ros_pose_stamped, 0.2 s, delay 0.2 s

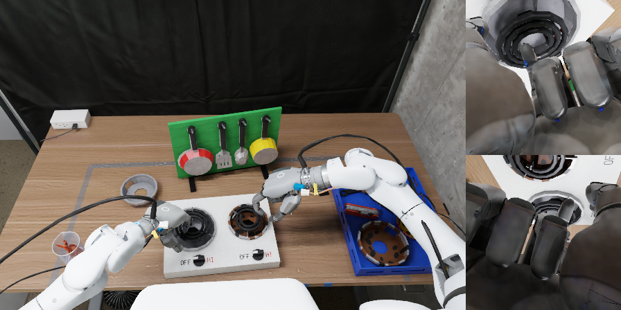R 418 -110 177, -17 17 -97, -69 -73 -1, 18, tips -60 -149 230, -56 -174 230, -30 -144 134, -9 -147 130, 10 -154 122. L 394 129 110, 1 1 -100, 98 -20 1, 41, tips -64 143 225, -63 194 226, -30 153 127, -9 155 123, 10 161 115. Camera -88 3 1013, 66 -3 -75, -4 -100 0
right_pose: {position: {x: 0.4176, y: -0.1099, z: 0.1774}, orientation: {x: -0.923, y: 0.366, z: 0.111, w: 0.050}}
right_gripper: {position: 0.0177}
right_thumb: {thumb_x: -0.0598, thumb_y: -0.1495, thumb_z: 0.2303}
right_index: {index_x: -0.0559, index_y: -0.1737, index_z: 0.2303}
right_middle: {middle_x: -0.0299, middle_y: -0.1444, middle_z: 0.1338}
right_ring: {ring_x: -0.0090, ring_y: -0.1466, ring_z: 0.1304}
right_little: {little_x: 0.0100, little_y: -0.1536, little_z: 0.1224}
left_pose: {position: {x: 0.3943, y: 0.1289, z: 0.1105}, orientation: {x: 0.773, y: 0.634, z: 0.007, w: 0.001}}
left_gripper: {position: 0.0409}
left_thumb: {thumb_x: -0.0642, thumb_y: 0.1430, thumb_z: 0.2251}
left_index: {index_x: -0.0628, index_y: 0.1937, index_z: 0.2258}
left_middle: {middle_x: -0.0300, middle_y: 0.1533, middle_z: 0.1274}
left_ring: {ring_x: -0.0091, ring_y: 0.1550, ring_z: 0.1235}
left_little: {little_x: 0.0102, little_y: 0.1608, little_z: 0.1153}

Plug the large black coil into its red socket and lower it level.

right_pose: {position: {x: 0.4176, y: -0.1098, z: 0.1776}, orientation: {x: -0.923, y: 0.366, z: 0.111, w: 0.050}}
right_gripper: {position: 0.0202}
right_thumb: {thumb_x: -0.0595, thumb_y: -0.1500, thumb_z: 0.2301}
right_index: {index_x: -0.0557, index_y: -0.1730, index_z: 0.2301}
right_middle: {middle_x: -0.0298, middle_y: -0.1443, middle_z: 0.1340}
left_pose: {position: {x: 0.3641, y: 0.1554, z: 0.1302}, orientation: {x: 0.773, y: 0.635, z: 0.009, w: -0.001}}
left_gripper: {position: 0.0432}
left_thumb: {thumb_x: -0.0641, thumb_y: 0.1432, thumb_z: 0.2251}
left_ring: {ring_x: -0.0090, ring_y: 0.1550, ring_z: 0.1236}
